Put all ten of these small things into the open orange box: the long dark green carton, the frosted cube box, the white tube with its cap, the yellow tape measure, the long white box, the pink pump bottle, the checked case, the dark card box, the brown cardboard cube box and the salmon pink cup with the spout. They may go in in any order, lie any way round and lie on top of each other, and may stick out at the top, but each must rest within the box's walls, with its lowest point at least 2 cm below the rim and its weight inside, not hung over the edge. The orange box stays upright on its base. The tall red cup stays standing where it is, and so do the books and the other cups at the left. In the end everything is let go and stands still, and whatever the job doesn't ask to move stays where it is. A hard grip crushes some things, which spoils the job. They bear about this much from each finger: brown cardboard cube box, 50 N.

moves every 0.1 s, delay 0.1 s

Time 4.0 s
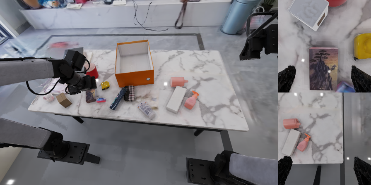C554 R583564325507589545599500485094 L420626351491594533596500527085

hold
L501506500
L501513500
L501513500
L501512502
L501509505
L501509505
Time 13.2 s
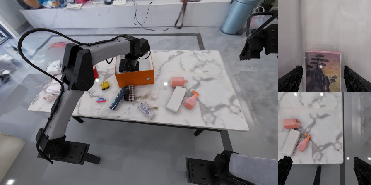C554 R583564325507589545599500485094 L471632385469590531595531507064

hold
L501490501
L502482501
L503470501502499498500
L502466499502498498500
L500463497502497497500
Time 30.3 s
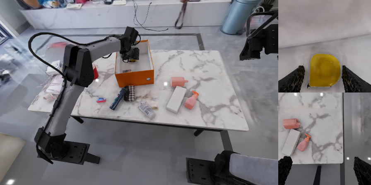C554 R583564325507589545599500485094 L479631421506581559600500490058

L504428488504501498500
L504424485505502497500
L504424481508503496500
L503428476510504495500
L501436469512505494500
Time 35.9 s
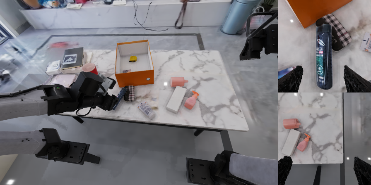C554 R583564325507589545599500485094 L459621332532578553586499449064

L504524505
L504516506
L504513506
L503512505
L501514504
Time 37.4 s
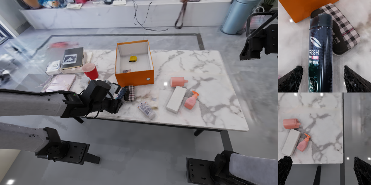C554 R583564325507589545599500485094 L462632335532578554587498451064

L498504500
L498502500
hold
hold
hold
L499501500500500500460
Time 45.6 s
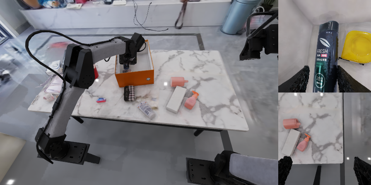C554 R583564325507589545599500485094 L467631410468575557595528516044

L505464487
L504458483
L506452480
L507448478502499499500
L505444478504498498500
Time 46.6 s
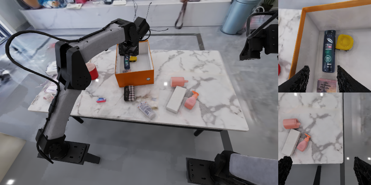C554 R583564325507589545599500485094 L473606401471574561596526515044

L502461456504499491500
L502469454502499490500
L505470456502500487500
L506475454501501485500
L507479453500502483500
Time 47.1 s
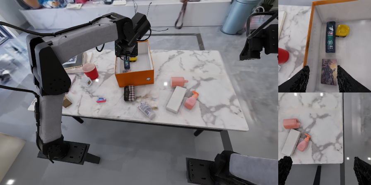C554 R583564325507589545599500485094 L474597384475575561597521513044

L508484452499502482500
L509489452499502482500
L509495453498502482540
L509499453497502482540
L509504455496501483529
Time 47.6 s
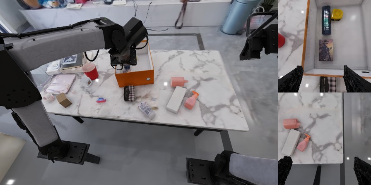C554 R583564325507589545599500485094 L475597367487579559599510508073

L508508456496501484509
L507514459496500486505
L506518462495500488500
L505523468495499491500
L504526472495499493500
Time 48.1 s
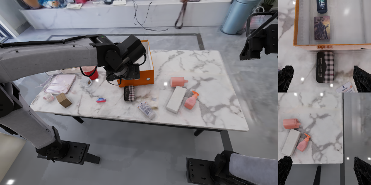C554 R583564325507589545599500485094 L476605352494584554600503506091

L503528478496498495500
L503527483497498495500
L503522488498498495500
L502522489498499495500
L502522489498499496500
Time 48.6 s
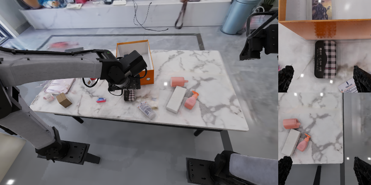C554 R583564325507589545599500485094 L476615347495586551600503506091

L502522489498499496500
L503520490498499497500
L502515491498499497500
L502513491498499497500
L500513490498499497500
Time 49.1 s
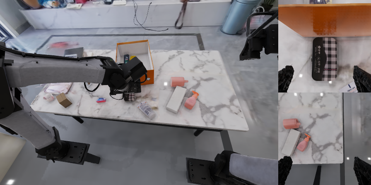C554 R583564325507589545599500485094 L476621346496586551600501506091

L499515489498499498500
L499517489498500498500
L500516490
L500513491
L500509491
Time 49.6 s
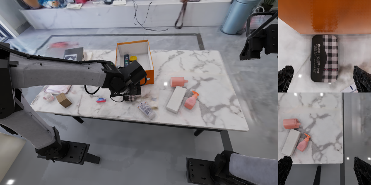C554 R583564325507589545599500485094 L476624345496586551600501506091

L499507491
L499507491
L498507491497499499500
L498507491497499499500
L499505492
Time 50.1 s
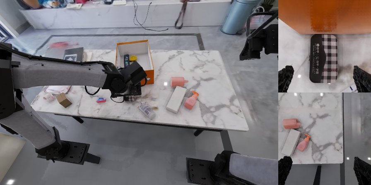C554 R583564325507589545599500485094 L476625345497586551600500507091

L499503494
L500500497
hold
hold
L500498500
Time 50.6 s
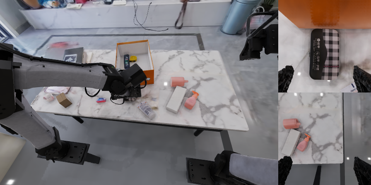C554 R583564325507589545599500485094 L476626343497587549600500507091

L500498500
L500498500
L500498500
L500498500
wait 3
L501505502
L501511504
L501512504
L501516505
L501519505
L501521505
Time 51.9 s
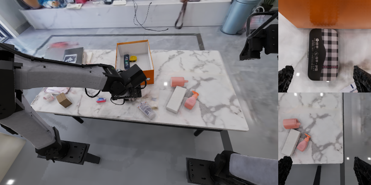C554 R583564325507589545599500485094 L476627343498587550600498507091

L500519504
L500518505
L500517505
L499518505
L498518505
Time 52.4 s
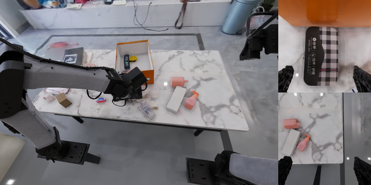C554 R583564325507589545599500485094 L477631344499587550600497507091

L498517506
L498515506
L498513505
L497512504
L497511503499501503500
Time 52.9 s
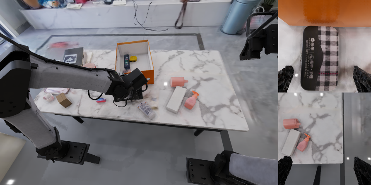C554 R583564325507589545599500485094 L478633344499586550600497508091

L496511503499501503500
L496511503499501503500
L497509503
L498505502
L500502501
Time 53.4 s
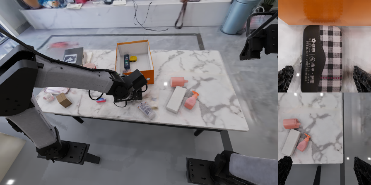C554 R583564325507589545599500485094 L477635345497587549600499507091

hold
hold
hold
hold
L499500500500500500460
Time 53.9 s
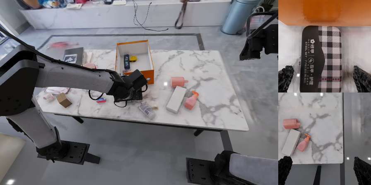C554 R583564325507589545599500485094 L477636345498587550600499507091

L499500500500500500460
L500500500500500500460
L500500500500500500460
L500500500500500500460
L500500500500500500460
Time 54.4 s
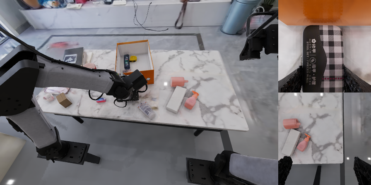C554 R583564325507589545599500485094 L477636345497587550600499506057

L499491498
L499483495
L499470492
L500458489500502499490
L501444488501506498490
L505435489502511495490
L508432490503516495490
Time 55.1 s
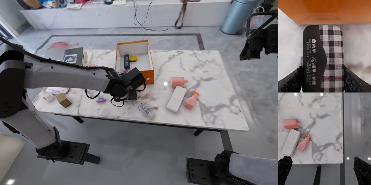C554 R583564325507589545599500485094 L474630343497588548600501505057

L507434490502520496490
L507436493501523497490
L507436496501526496490
L508437502501528496490
L508437508502529495490
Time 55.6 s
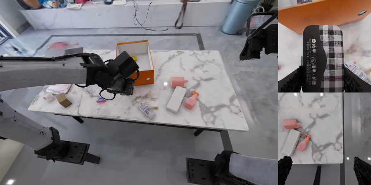C554 R583564325507589545599500485094 L476612340511588546598498480057

L509441514502530495490
L511445516501531495490
L513451520501532495490
L515458523501533495490
L517472525500533496490
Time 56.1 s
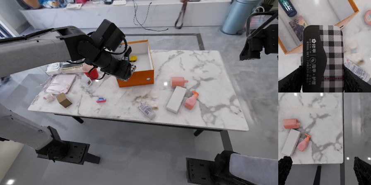C554 R583564325507589545599500485094 L477595350528587540587495451057

L518482525499534497490
L519486525499534496490
L520486525499535495490
L520490525500534494490
L520495524499534494490
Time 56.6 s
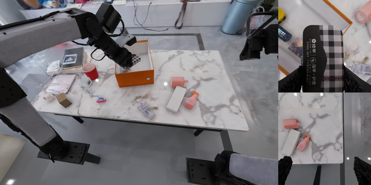C554 R583564325507589545599500485094 L480594365539588526566493425057

L519502521499534494490
L519506520498534494490
L517512515498532494490
L516515512498530494490
L514519505497528494490
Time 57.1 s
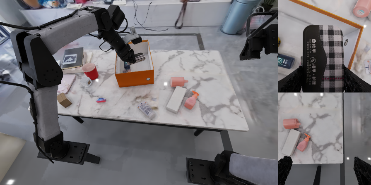C554 R583564325507589545599500485094 L485603380546588509537490407057

L514521503497526494490
L512523498497521494490
L511525495497516494490
L511524492498511494490
L511523493498507494490
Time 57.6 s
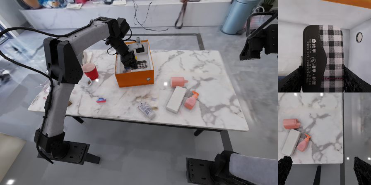C554 R583564325507589545599500485094 L487618384546589496514488402057

L512519495499504494490
L514513499500503493490
L515509500501503492490
L514508499501503493490
L513507497500502493490
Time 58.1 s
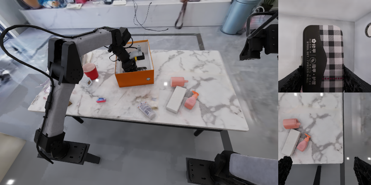C554 R583564325507589545599500485094 L486628382546589493511487401057

L513502497499502493490
L511504496499502495490
L509507496499502496490
L508510495499502497490
L507512494498501498490
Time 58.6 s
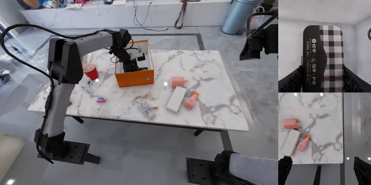C554 R583564325507589545599500485094 L488629383550586494509488401057

L505514493
L503514493
L500512493497501502490
L499509493496500502490
L500506493497500501490
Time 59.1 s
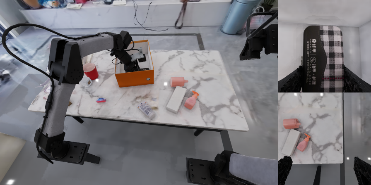C554 R583564325507589545599500485094 L490632384551586495508489401057

L502502493497501500490
L503500493497501499490
L504496495
L504496496
L503496496
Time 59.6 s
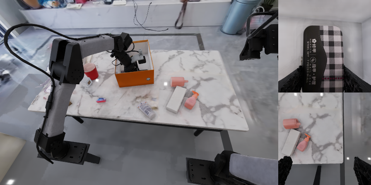C554 R583564325507589545599500485094 L489634383550587494509488401057

L503496497
L503496497
L502496499
L502497501
L502497502
